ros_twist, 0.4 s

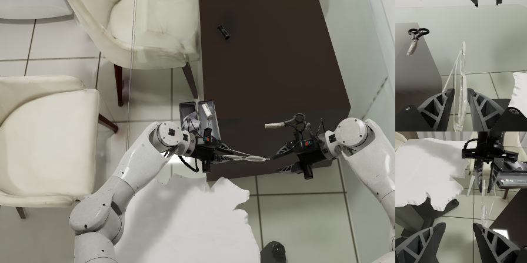R 423 -224 109, -8 74 -67, 100 9 -2, 39. L 482 -78 39, -7 -82 -57, -100 9 0, 17. Camera 72 13 1181, 40 1 -92, -3 -100 -2

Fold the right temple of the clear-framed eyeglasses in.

right_twist: {linear: {x: 0.000, y: 0.000, z: 0.000}, angular: {x: 0.00, y: 0.00, z: 0.00}}
right_gripper: {position: 0.040}
left_twist: {linear: {x: 0.002, y: 0.025, z: 0.017}, angular: {x: 0.00, y: 0.00, z: 0.00}}
left_gripper: {position: 0.018}
